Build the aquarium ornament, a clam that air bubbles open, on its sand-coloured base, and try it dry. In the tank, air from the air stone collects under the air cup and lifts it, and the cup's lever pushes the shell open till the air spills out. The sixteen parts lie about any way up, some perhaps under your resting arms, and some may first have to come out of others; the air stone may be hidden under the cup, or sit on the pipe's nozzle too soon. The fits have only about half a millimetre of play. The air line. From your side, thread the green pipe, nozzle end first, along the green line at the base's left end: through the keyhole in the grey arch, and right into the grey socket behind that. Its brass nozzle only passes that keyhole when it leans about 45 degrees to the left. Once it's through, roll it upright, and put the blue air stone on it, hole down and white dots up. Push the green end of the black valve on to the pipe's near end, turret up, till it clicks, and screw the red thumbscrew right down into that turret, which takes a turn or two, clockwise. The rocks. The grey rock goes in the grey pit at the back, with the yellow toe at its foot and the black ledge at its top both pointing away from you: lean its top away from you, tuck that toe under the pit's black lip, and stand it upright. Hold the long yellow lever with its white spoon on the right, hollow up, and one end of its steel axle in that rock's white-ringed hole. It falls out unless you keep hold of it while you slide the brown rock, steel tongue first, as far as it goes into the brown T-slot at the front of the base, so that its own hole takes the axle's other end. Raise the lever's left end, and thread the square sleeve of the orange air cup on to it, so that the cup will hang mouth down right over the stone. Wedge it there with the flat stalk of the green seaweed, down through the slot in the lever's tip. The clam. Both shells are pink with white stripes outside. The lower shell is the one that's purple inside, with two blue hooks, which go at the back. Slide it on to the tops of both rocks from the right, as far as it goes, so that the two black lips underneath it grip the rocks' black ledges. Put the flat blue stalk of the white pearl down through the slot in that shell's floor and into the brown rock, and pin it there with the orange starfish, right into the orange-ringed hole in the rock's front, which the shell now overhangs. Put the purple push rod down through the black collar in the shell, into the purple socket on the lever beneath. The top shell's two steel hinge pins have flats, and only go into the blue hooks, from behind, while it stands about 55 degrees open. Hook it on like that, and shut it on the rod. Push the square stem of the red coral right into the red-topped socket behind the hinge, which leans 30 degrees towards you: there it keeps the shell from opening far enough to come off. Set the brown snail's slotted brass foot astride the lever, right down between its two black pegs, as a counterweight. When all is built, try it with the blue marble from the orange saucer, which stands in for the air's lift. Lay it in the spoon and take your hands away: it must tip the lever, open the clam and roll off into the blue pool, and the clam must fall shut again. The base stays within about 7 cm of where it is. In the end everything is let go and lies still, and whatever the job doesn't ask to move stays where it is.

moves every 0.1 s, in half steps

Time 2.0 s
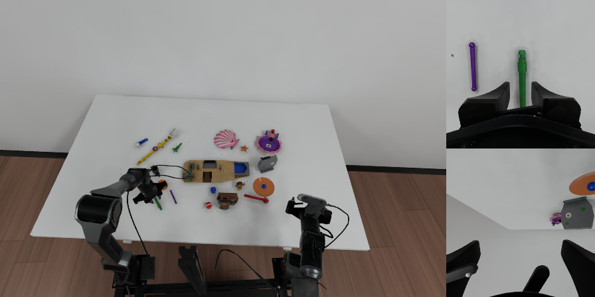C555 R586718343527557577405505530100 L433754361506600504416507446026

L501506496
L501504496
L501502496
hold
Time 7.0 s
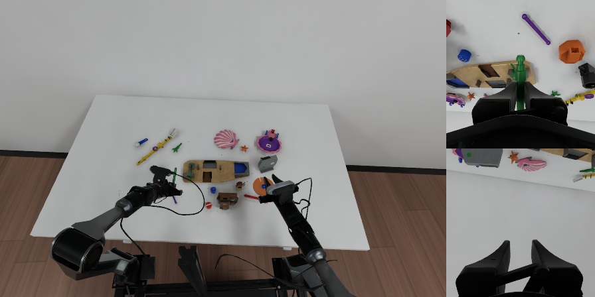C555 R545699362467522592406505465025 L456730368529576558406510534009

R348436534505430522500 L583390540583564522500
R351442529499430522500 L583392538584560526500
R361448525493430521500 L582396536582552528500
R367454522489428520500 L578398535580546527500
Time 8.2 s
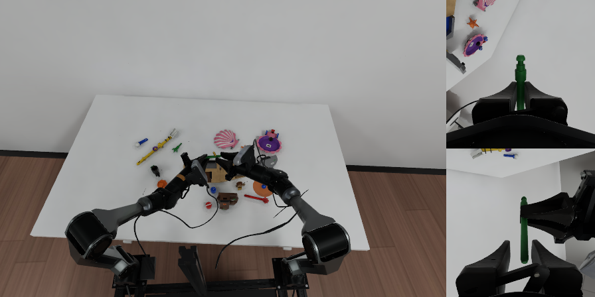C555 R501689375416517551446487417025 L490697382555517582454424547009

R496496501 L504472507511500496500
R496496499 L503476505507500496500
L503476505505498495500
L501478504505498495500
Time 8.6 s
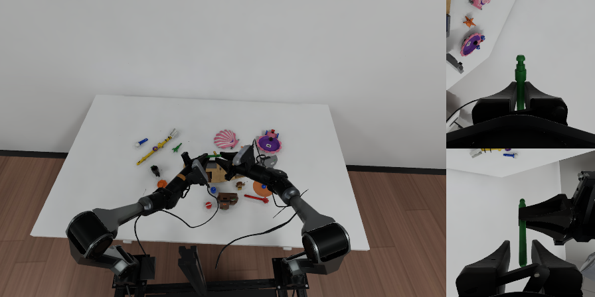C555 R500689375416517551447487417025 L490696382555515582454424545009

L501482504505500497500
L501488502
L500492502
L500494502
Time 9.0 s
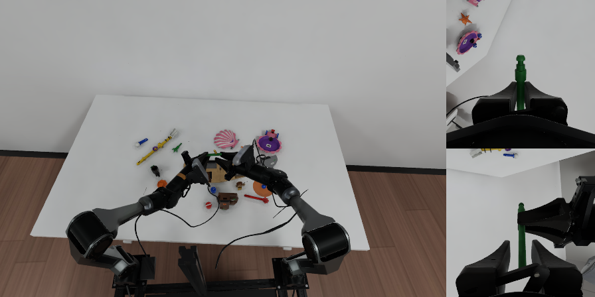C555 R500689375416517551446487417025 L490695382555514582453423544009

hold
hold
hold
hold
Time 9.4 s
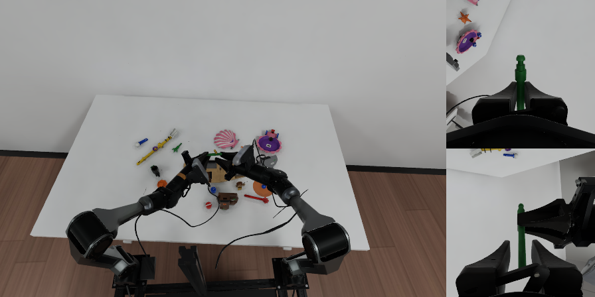C555 R500689375416517551446487417025 L491694382555513582453423544009

R490500508
R483502512500502502500
R478506515
R485510513
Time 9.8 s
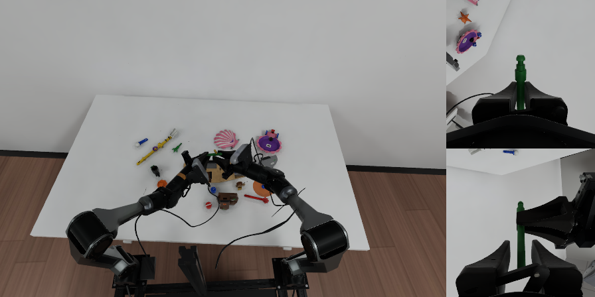C555 R498688377416516552446487417025 L491694382555513582453423544009

R487510511
R489508512500502500500
R487508513
R487510513500502502500
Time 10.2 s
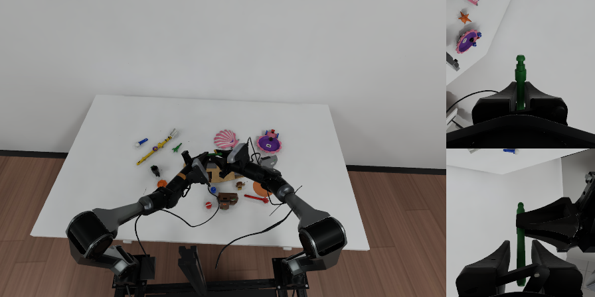C555 R496688378416515552446487417025 L491694382555513582453423544009

R485510513
R489510510
R494508507
R499506504
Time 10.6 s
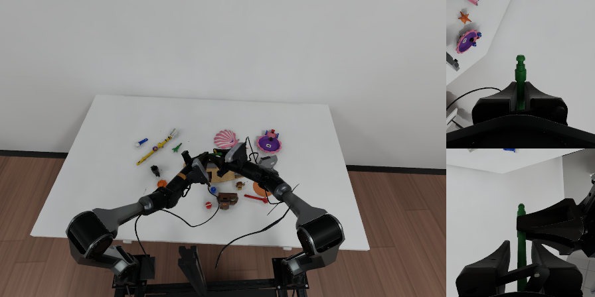C555 R494689379416515553445487417025 L491694382555513582453423544009

R500506502498500500494
R500506502498500500494
R500506502498500500489
R500504502498500500489
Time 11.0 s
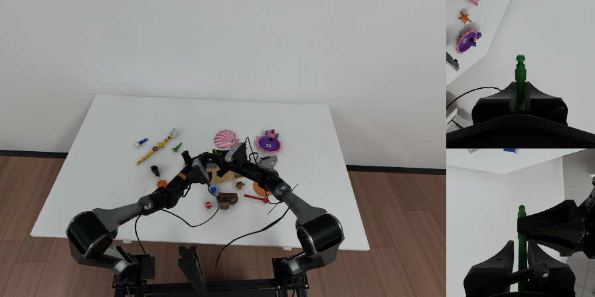C555 R494689379416515553445486417013 L491694382555513582453423544009

R500502500498500500491
R501502502498502500494
R503502503500502500495
R503502503500502500495
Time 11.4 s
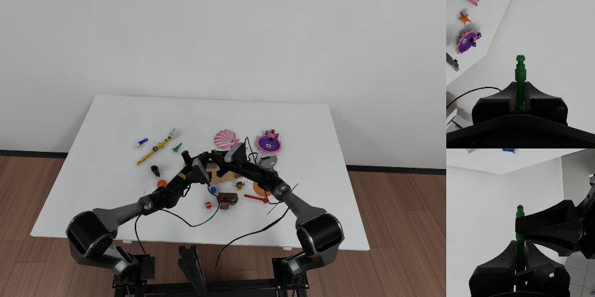C555 R494689379416515552446486417009 L490694382555513582453424544009

R501502502500502500495
R501502502498502500504
R501502502
hold
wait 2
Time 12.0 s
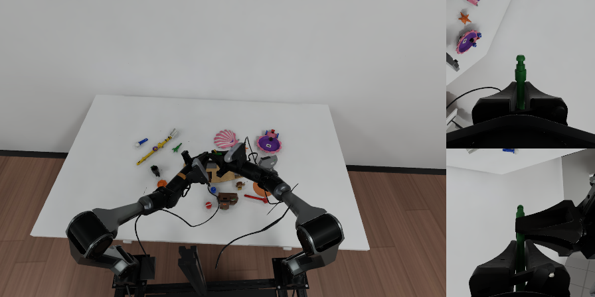C555 R493689379416515553446486417009 L490694382555513582453424544009

L498500500500500500514
L498500500500500500513
L500500500500500500508
R497494495
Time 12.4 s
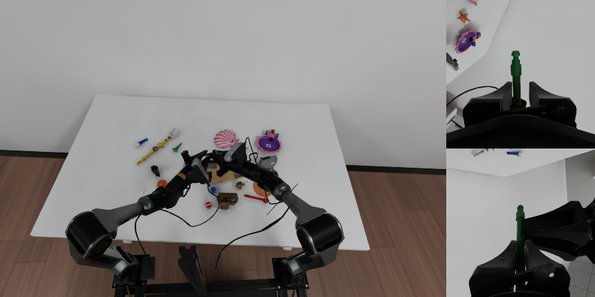C555 R494690380418517554443486419009 L490694382555513582453423544021

R497494495
R495494495
R496494493
R497496495
R497498495
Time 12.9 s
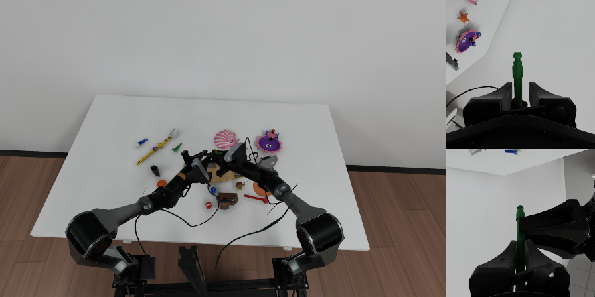C555 R494690380417516554444486418009 L490694382555513582453423544021

R499498498
hold
hold
R498508489517496488500 L480498471
R498518481532492477500 L459494439
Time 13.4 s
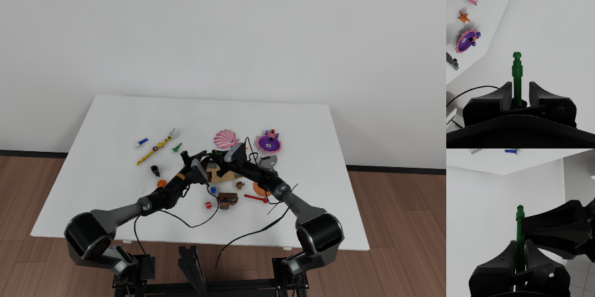C555 R494690379417516553445490417010 L489693380555513582452424543021

R497530469552486461500 L418512429481494492500
R497536458565484452500 L390534435463488483500
R497538452575480444500 L372556443449478474500
R497540452580478441500 L362564449445472471500
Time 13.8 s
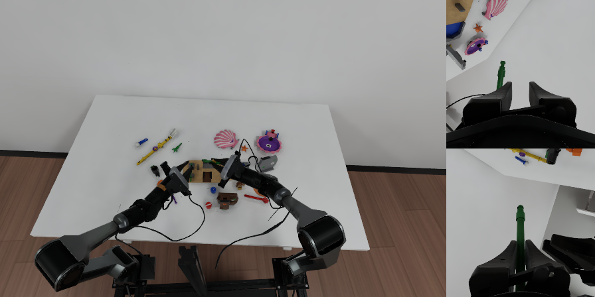C555 R494696373416520550457533416010 L471697370550522584441438552021

R498542456575478444500 L413546469479490493508
R501542461570480447500 L467528490513508515508
R503536468560482455500 L507508506534526529500
R503532472552484461500 L522494513541536528500
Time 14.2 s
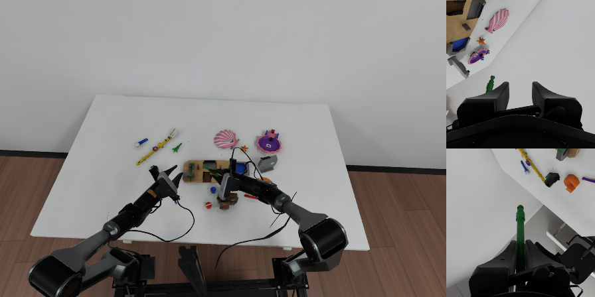C555 R493701367415524548480569430010 L463700369550523584443435551028

R504520482532490477500 L530498511531544524500
R502512490515496487500 L540504503524552522500
R503506495503500495500 L542508496514560520500
R503504497 L541512491508566518500
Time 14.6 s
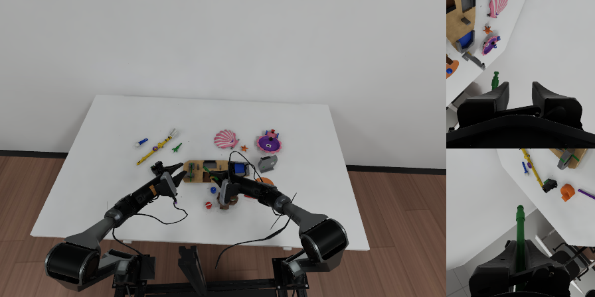C555 R493704365415526547491579440010 L469701371570519569470421553028

R503504497 L534520487499570522500
R503504497 L526526484494572525500
R502504499 L533530489492562525500
R502504499 L544534496491550520500
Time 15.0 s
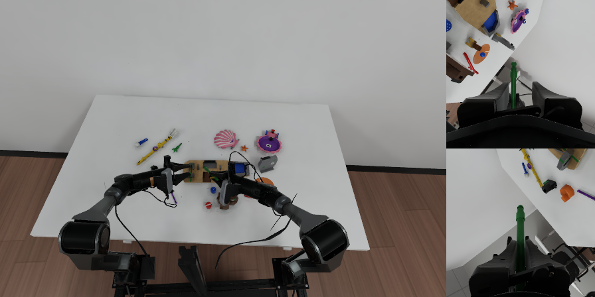C555 R493704365416526547491579440010 L474704370587530539501419559028

L552532506493528513500
L557528509497514505500
L539518507
L519510508
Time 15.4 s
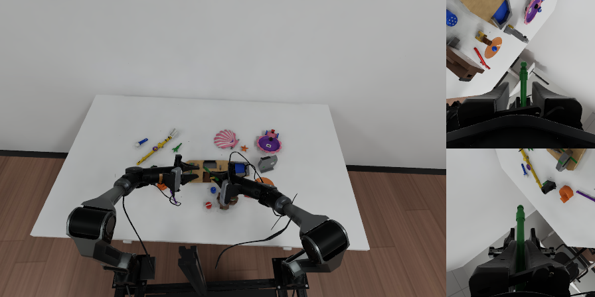C555 R494704365416527547491579440010 L481708370590534529510421561028

L506504508
L503502507
L501502504
hold
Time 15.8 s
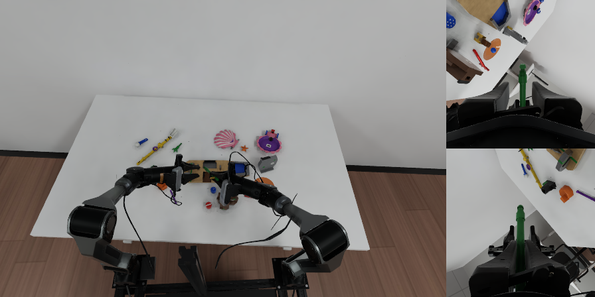C555 R494704365416527547491579439010 L482708371589534530510421560028

hold
hold
hold
L511502505
L523506507
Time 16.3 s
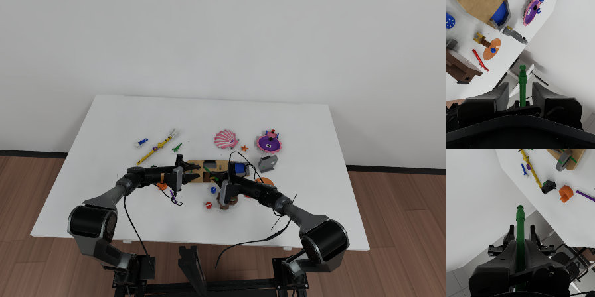C555 R494704365416527547491579439010 L483708372589534530510421560028

L528508511500498498500
L524506512
L520504511
L513502507
